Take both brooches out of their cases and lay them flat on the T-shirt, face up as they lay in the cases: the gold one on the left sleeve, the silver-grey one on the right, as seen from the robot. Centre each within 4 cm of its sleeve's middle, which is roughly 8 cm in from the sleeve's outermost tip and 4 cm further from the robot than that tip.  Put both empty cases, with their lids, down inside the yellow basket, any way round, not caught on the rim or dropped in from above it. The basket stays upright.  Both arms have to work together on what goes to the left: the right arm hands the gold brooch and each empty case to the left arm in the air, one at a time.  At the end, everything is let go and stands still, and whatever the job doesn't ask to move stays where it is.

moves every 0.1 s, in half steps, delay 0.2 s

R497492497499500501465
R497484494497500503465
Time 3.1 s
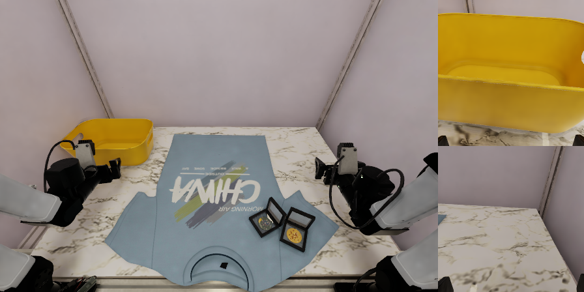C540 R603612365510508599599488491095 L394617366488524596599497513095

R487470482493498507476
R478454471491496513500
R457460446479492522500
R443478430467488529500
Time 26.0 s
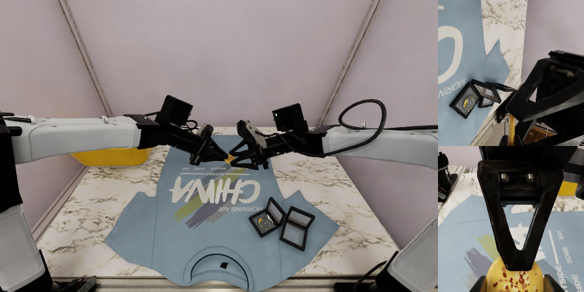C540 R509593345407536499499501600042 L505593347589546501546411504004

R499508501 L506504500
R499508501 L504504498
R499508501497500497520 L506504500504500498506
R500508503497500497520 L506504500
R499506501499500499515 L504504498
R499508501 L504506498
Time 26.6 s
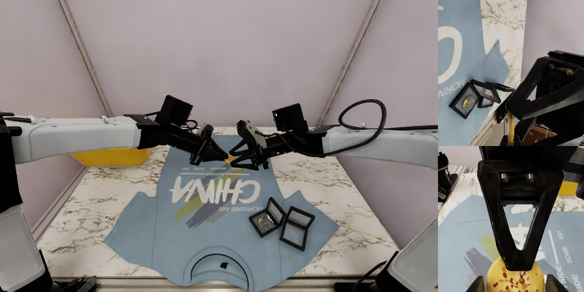C540 R509593345407536499499501600053 L506593347589545501545411504003

R499508501 L504506498
R499508501 L504506498
R507502501 L497502497
R514498502 L489500498
R539492496497504494495 L466500493
R563488491498508493495 L442502486504500501500
R590492472498516487492 L410512473504500504500
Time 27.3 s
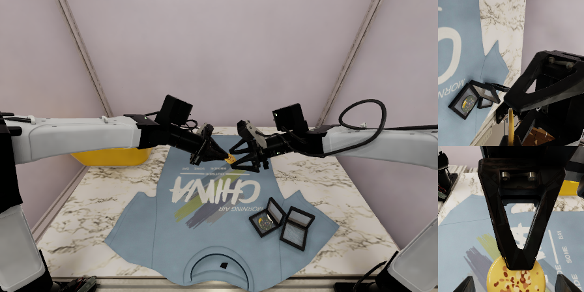C540 R510593346407537499499500600060 L505593347589545501545411504003

R605502456498520484492 L393514462509502505500
R614526440495526476492 L377536445509502508500
R621546438495532470492 L366558435509504511500
R627564435493536463495 L363574429507504512500
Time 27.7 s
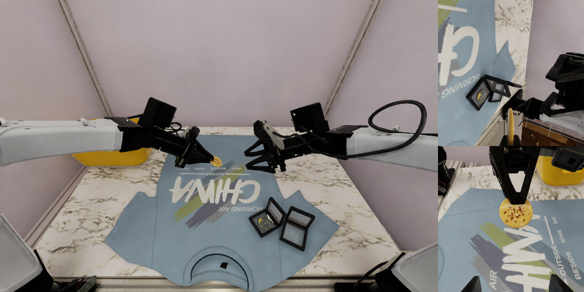C540 R522591341408540505506500600050 L492594345588547504547412505003

R632572435490538461500 L366578432507506512500
R644578432487540455500 L372576432510506512500
R653588427483540451500 L372576429509508514500
R656594421477538448500 L372580429510508512500
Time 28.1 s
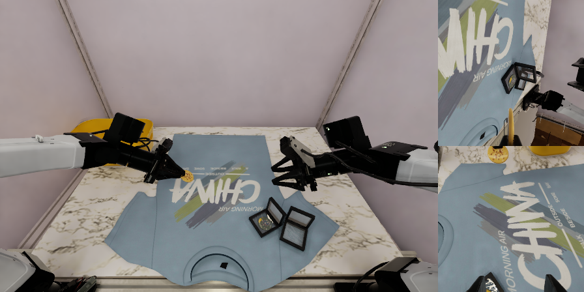C540 R541597330416551519522498598044 L470603337585552508551414504003

R653596416471536446500 L373582431510510512500
R632592418469528451500 L376586430509512511500
R612586419467522456500 L382586427507514512500
R577578432469514466500 L400582428506514511500
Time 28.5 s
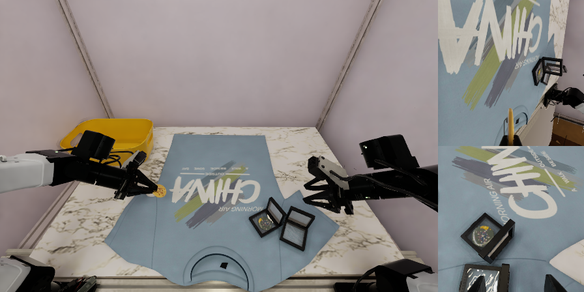C540 R563605321433566533541496591044 L449613331582556513557418501003

R549570447474508473500 L418578426504516507500
R526552464480502481500 L450570434502518504500
R518534478485502486500 L473564444500516500500
R505514491493500496500 L494546453497516497500
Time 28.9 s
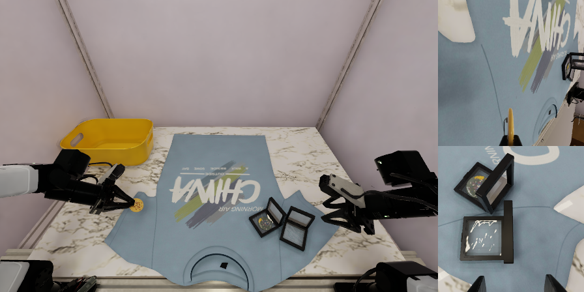C540 R574614313446578532548498588044 L432624325577561517562422498003

R496504496497498503500 L503528465496512496500
R493504496 L506510470493508496500
R494502497 L509504467489504495500
R494502497 L509504467486504495500
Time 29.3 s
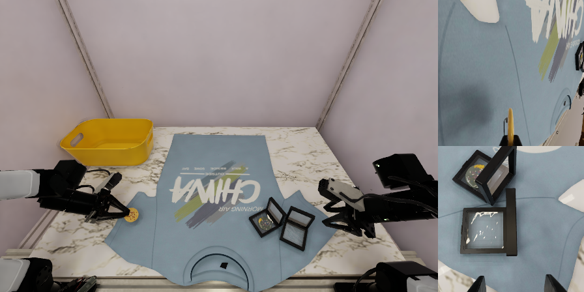C540 R574616312447579531548498588044 L429629322577562514563423494003

R497502497 L507504469489504495500
R497502497 L508504471489504495500
R497502497 L508504474491504495500
R496502496 L508502474491502495500
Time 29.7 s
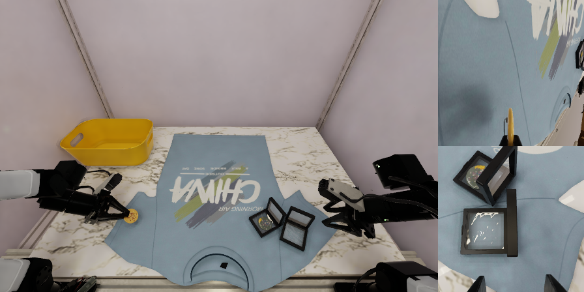C540 R574616312447579531548498588044 L429629321577562513563423495003

R496502496 L506502476491502495500
R496502496 L506502476491502495500
R497504497 L506504476491502495500
R497504497 L506504476491502495500
R497504497 L508504474491502495500
R497504497 L508504474491502495500
R497504497 L506504476491502495500
R497504497 L506504476491502495500
R492516500493500499500 L508512471486502495500
R487530505490500499500 L507520469479502494500
R476554513490502496500 L507528466473502494500
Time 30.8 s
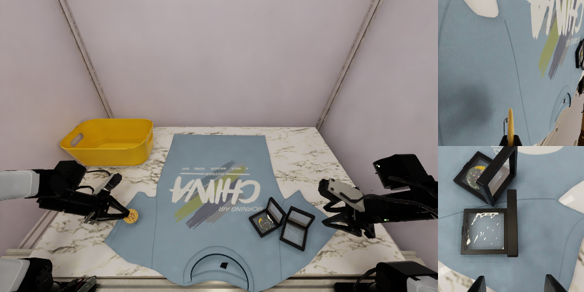C540 R574616312447579531548498588044 L429629320577562513563423494003

R471574522487506493500 L509536462469502493500
R467574529493510493500 L509526464473502494500
R467566541498514493500 L507516469481502494500
R480538542504516496500 L508508471486502495519
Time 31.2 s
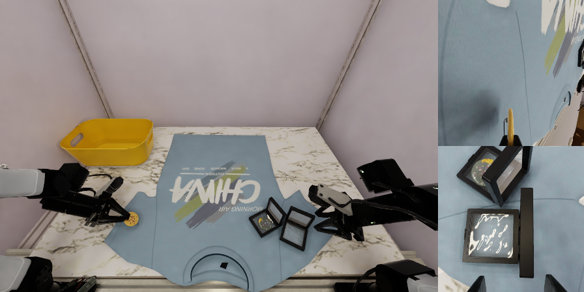C540 R570624312446581523544503590044 L429632319578562508563422500003

R491516538508514497500 L508506474487502493519
R501500531507514498500 L508508474489502495515
R503498520506510497500 L508506474489502495500
R505502510503508497500 L508506474489502495500
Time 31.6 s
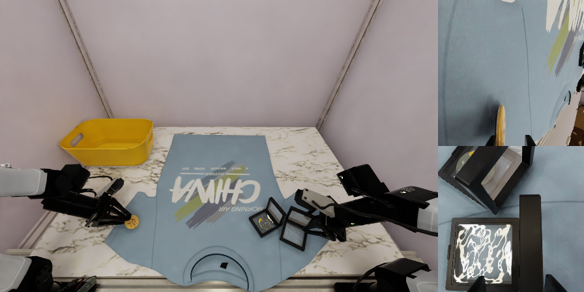C540 R566631315448582523546504589044 L429633319578562507563422501021

R504502507500506497500 L508506474487502493500
R500494506503504500500 L508506474487502493500
R497484506507502504500 L508506474489502495500
R497484506507504504500 L508506474489502495500
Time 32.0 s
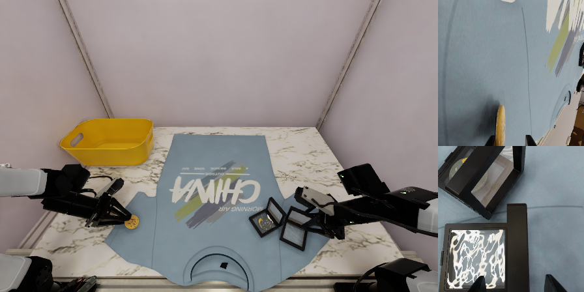C540 R566630316448582526547502588044 L429633319578562507563422501022

R499488504504504504500 L508506474489502495500
L499502477490504496500
L491500480491504497500
R500504500 L470492483496506499500
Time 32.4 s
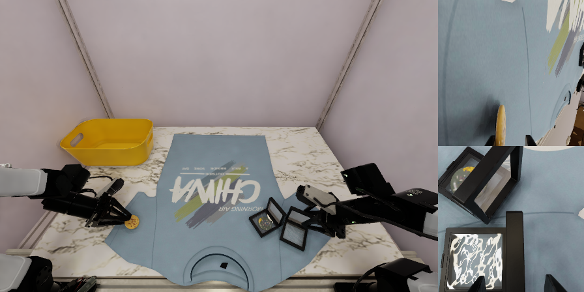C540 R566628317447579530547499588044 L429633319578562507563422501022

R499504499 L456486486497506500500
L453468480494508500500
L461454469492510500500
L473432458489512500500
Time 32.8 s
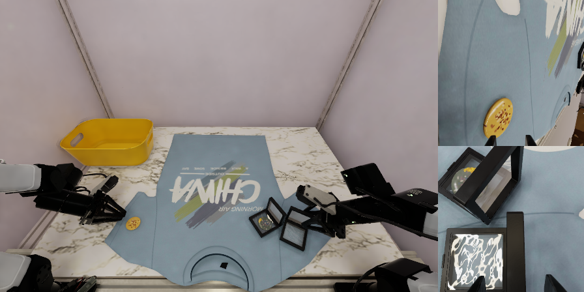C540 R566628317447579529547499588044 L424631321578562511562422500022

L480418451484512499500
L493436452486510498500
L501460455486510498500
L514492450479506494500
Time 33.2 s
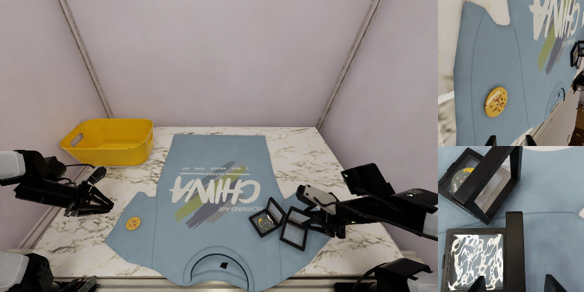C540 R566628317447579529548500588044 L418621322577563511563423497022

L516506454474502492500
L513508463477502492500
L512508464480502492500
L512508464480502492500
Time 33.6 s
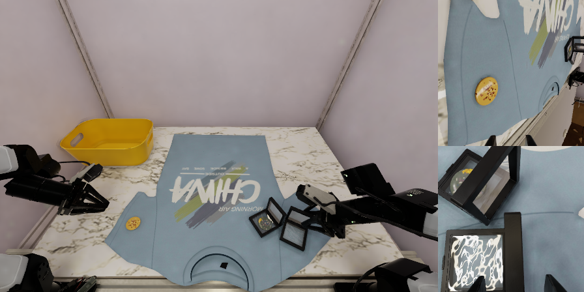C540 R566628317447579530549500587044 L418618320578562509563422498022

L513508466481502494500
L512508467481502494500
L512508467481502494500
L512508467481502494500
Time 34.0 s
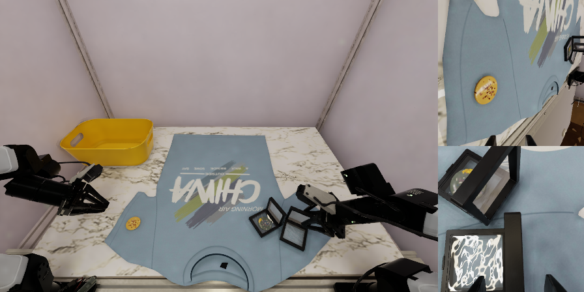C540 R566628317447579530549500587044 L418618320578562509562422498022

L512508467481502494500
L512508467481502494500
L510506471483502495500
L506504481490502496500
L504502490
L503502494
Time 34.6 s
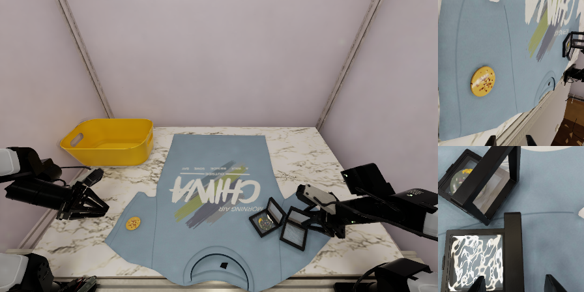C540 R566628317447579530549500587044 L419618317579561505561421504022

L501502496
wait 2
R501500501500498500495
R501500501500498500495
R500500500500498500492
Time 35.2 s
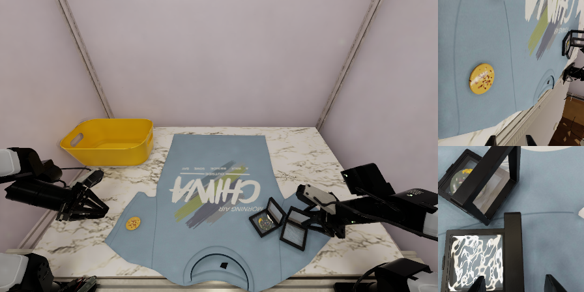C540 R566628317447579530549500587043 L419619316580560504560420504022

R500498500500498500492
R499498501501498499492
R499498501501498499492
R499496501503498500492
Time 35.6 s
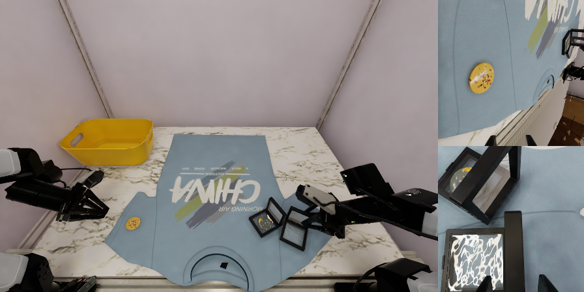C540 R566629317447580529549501587033 L419619316580560504560420504022

R500496503503500500492
R501496501503500500492
R500498500500500500492
R501500501500500500492
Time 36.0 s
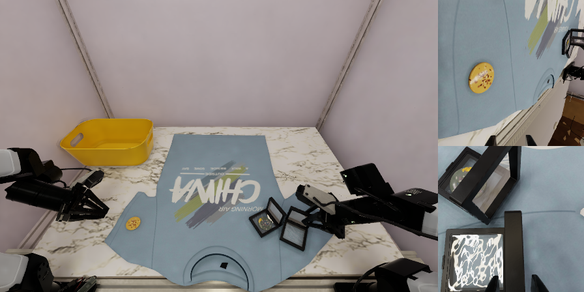C540 R566629317447580529549501587022 L419619316580560504560420504022

R500500500500498500492
R500500500500498500493
R500498500501498499495
R500498500501498499495
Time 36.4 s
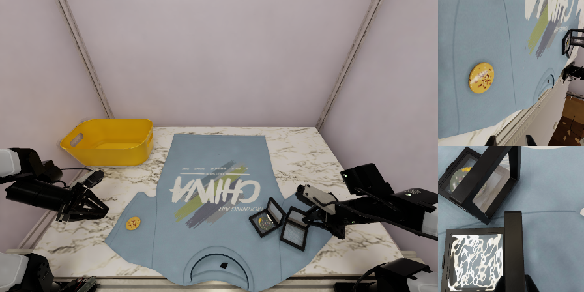C540 R566629317447580529549501587011 L419619316580560504560420504022

R499498501501498499495
R500498500500500500495
R501488501500500500506
R504480501
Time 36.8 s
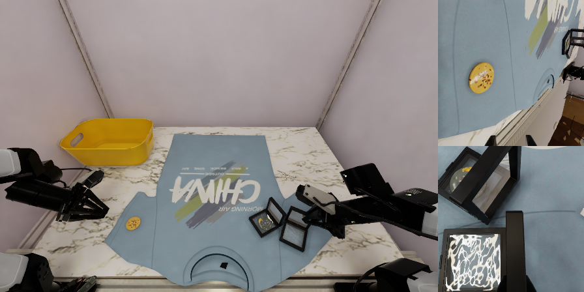C540 R566629317447580529549501587010 L419619316580560504560420504022

R511452502
R517426502
R523394505
R523378502
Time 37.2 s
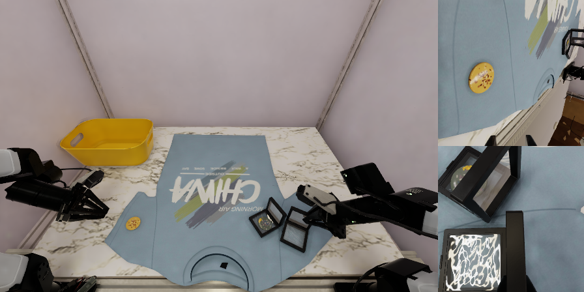C540 R567627317448580528550502587010 L419619316580560504560420504022

R517378497502492504500 L509496508500500503540
R510386493499490504500 L516490515502500504540
R486398506499488510500 L538480536507502510530
R465406522500486514500 L551468559515502514505
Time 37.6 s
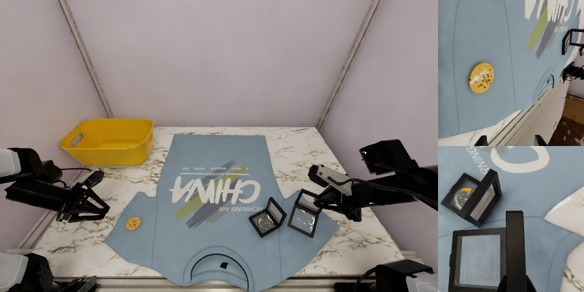C540 R570610320448579533551498586010 L420619315580560503560420504048

R432422552505484524500 L572450592526498516500
R408426575509482531500 L584438618533494517500
R386428593515480536500 L598430636539490514500
R379424611520482540500 L607424647541486511500
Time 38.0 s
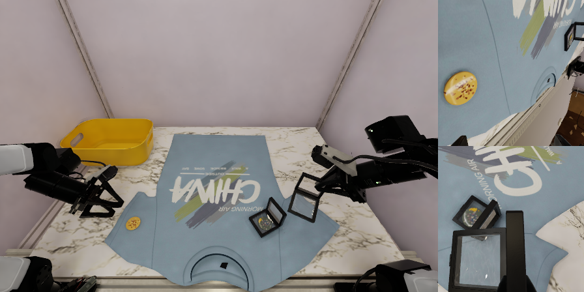C540 R566599325442576530546500589010 L429616319576565498565424498065

R375422621524482542500 L608420654542482501500
R372422624525482543500 L611420656544482494500
R364428630524478545500 L614420656542482484500
R356432633523474546500 L618412657543486480500
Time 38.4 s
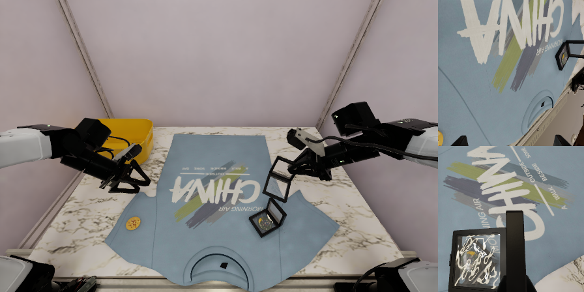C540 R550596340430567525538505593010 L445608334572569506569429486065

R353440634520472546500 L627402657544488473500
R356446628520470546500 L631396653546490469500
R365456615518470542500 L623404635541492468500
R373460603518470542500 L611412618536494468500
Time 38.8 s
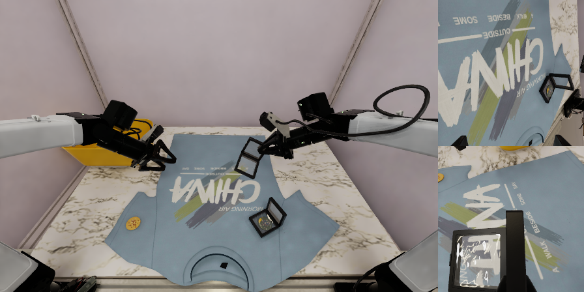C540 R531596361418554520527506596010 L462603352575564516566428480065

R387468589517470538500 L594426596532494472500
R396474576514472535500 L582436577526494475500
R429468546511478527500 L556442555523494481500
R458460518509484520500 L537440543522494482500
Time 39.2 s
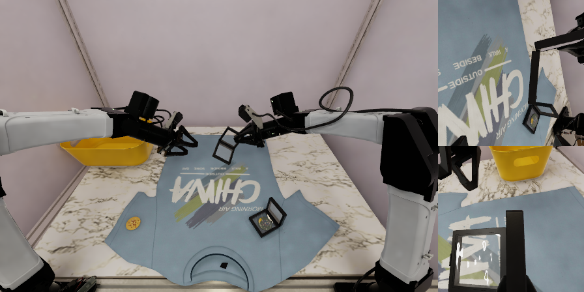C540 R513599378409540511515506599010 L477599365580556521560424474065

R486444495509492514500 L514442529518494487500
R498432490512498511500 L501444520515496487500
R498434493512498508500 L499448518515496490500
R500438492512498508500 L501448520515496490500
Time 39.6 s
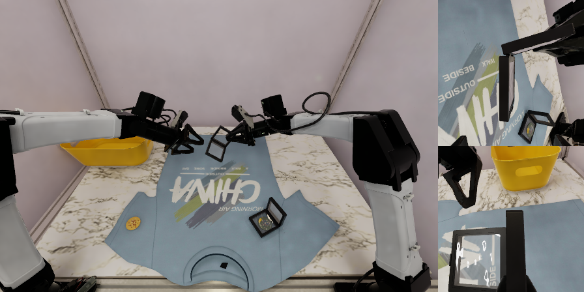C540 R508601383406535506509506599010 L481599367582554522558423475065

R500440492510498507500 L502448518515496490500
R500442492510498507500 L503448517515498490500
R500442492510498507500 L502448518515498490500
R500442492510498507500 L503448517515498490500
R500442492510498507500 L502448518515498490500
R500442492510498507500 L503448517515498490500
R498446493510498507500 L503448517515498490500
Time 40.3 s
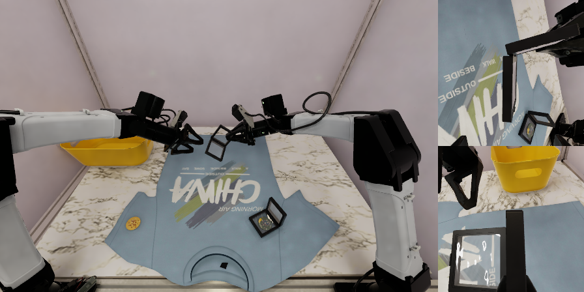C540 R508600383406534507509505599010 L481599368581554522558422475065

R498462496506498505500 L503448517515498490500
R497484497 L503448517515498490500
R496502502 L503448517515498490500
R497506503 L503448517515498490500
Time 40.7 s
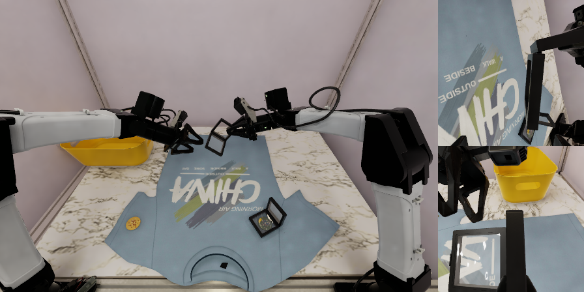C540 R508593382405531508509501600010 L481599368581554522558422475065

R497504503 L505450513515498490500
R497506503 L505454510514500491500
R497506503 L506464505510500493500
R497506503 L504476504507500496500
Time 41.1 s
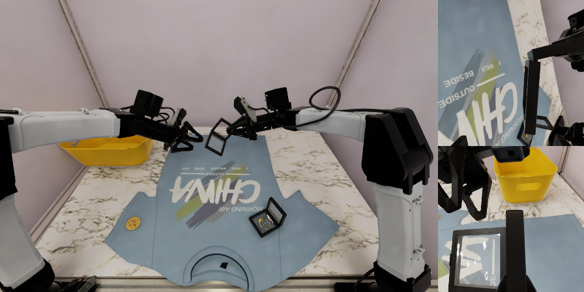C540 R508593381405531508509501600010 L481597369582551525557422473065

R497506503 L503486503
R497506503 L503488500
R497506503 L503488500
R497506503 L503488500
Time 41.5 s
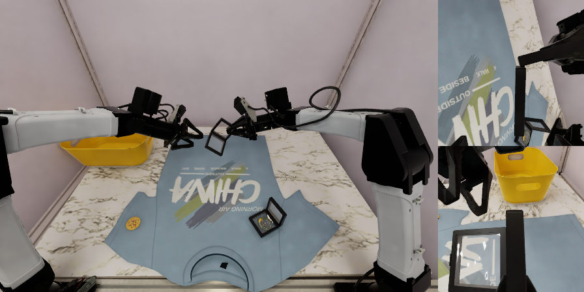C540 R508593381405531508508501600010 L481594370583549526555422472065

R497506503 L503490500
R497506503 L503490500
R497506503 L503490500
R497506503 L503490500
R497506503 L503490500
R497506503 L501490499
R497506503 L501490499
R497506503 L501492499
R497506503 L501494499
R499504501
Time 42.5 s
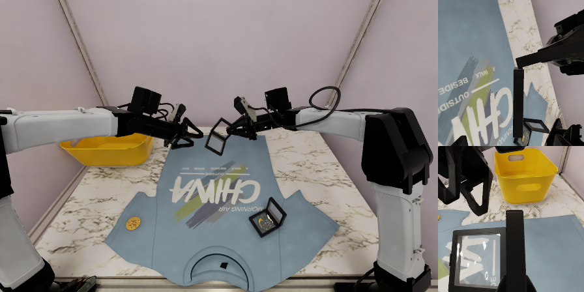C540 R508592381405530508508501600010 L481593370583548527555422471065

hold
hold
hold
hold
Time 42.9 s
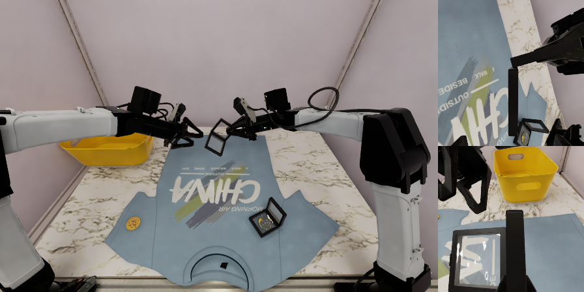C540 R507593382405531507508502600010 L481593370583548527555422471065

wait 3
L516504507
L530508512501502499500
L553518520501504499500
L572540526500504500500
L574566526494504503500
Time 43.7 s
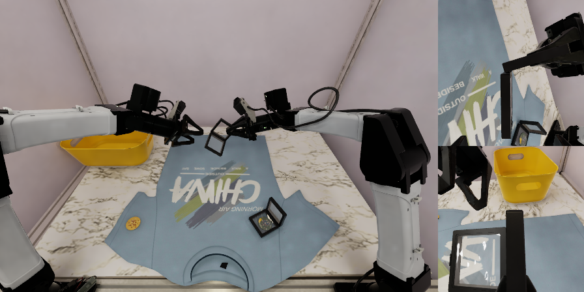C540 R507593382405531507508502600010 L482590371584546528553421468065

L564580525492500506500
L537568521493496507500
L518548519496494504500
L495536511495494506500
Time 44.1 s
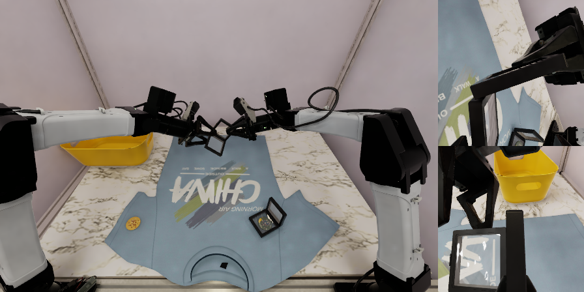C540 R507593382405531507508502600010 L493593372586544524550421466065

L483536503492496506500
L483540503490496507495
L484540502490496507495
L486540500490496507492
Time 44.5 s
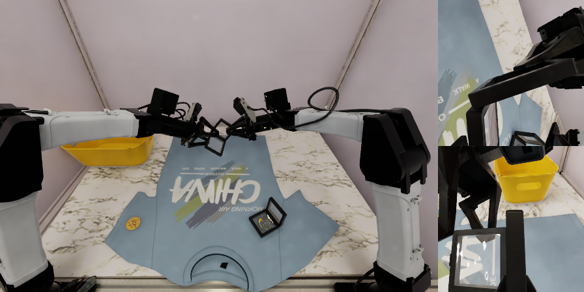C540 R507593382405531507508502600010 L494594373586544525550421466065

L487540499490498507492
L487540499490498507492
L489540498490498507492
L489540498490498507492
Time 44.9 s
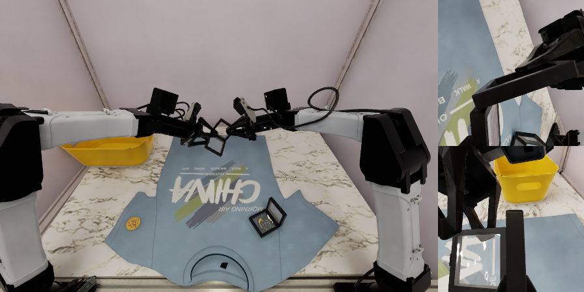C540 R507593382405531507508502600010 L494594373586544525550421466054

L489540498490498507492
L490538499492498506492
L491536497492498506492
L493534499492498506492
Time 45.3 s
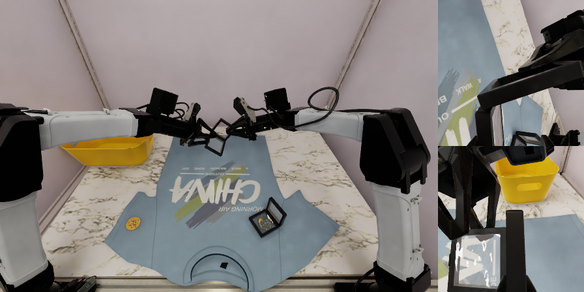C540 R507593382405530507508502600010 L493594373586545525551421467043

L494532497495498506492
L494532497495498506492
L494532497495498506492
L496530499495500506492
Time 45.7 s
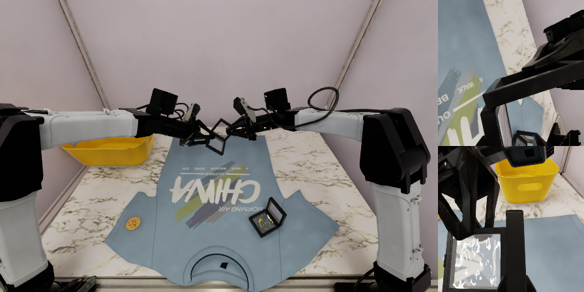C540 R507593381405530507508502600010 L493595373586545525551421467032

L496530499493500504492
L497528497494500503492
L497528497494500503492
L497526497496500504492
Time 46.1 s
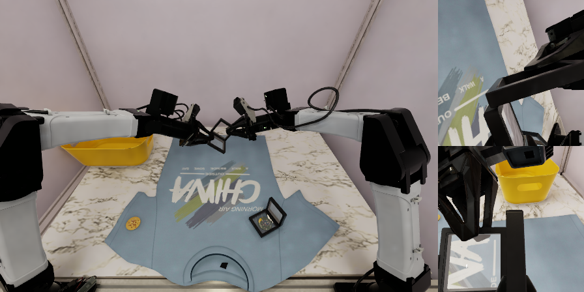C540 R507593381405530507508502600010 L493595373585546525552421468021

L500524497496500504492
L501520496497502503494
L505518494499502501495
R501504501 L508514494500504500495
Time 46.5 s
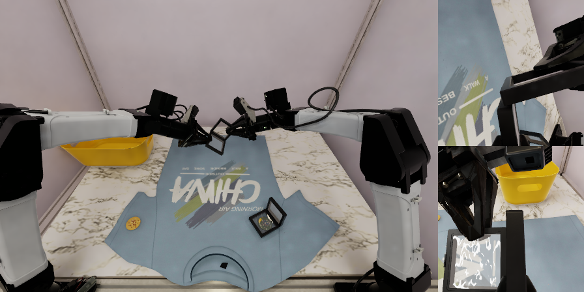C540 R507593381405530507507501600010 L491597374584548526554421471012

R501504501 L510514493500504500495
R501504501 L508512494500504500495
R501504501 L508514494500504500506
R501504501 L508512494
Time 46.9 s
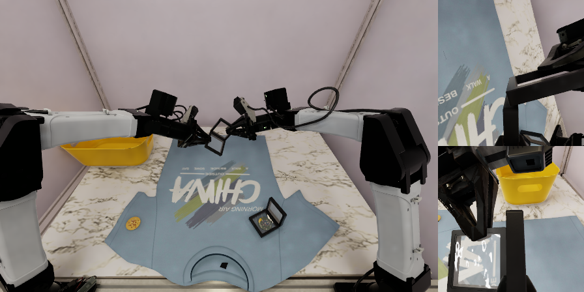C540 R507593381405530507507501600010 L491597374584548526554421471009

R501504501 L508512494
R501504501 L508512494
L508514494
L508514494
L508512494
L507512496
L507512496
L506512497
L506512497
L506512497
L506512497
L506512497
L506512497
L506510497
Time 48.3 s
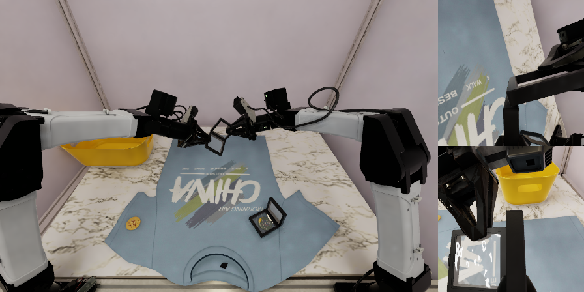C540 R507593381405530507507501600010 L491597374584548526554421472009

L506510497
L504510496
L504510496
L504510496
L504508496
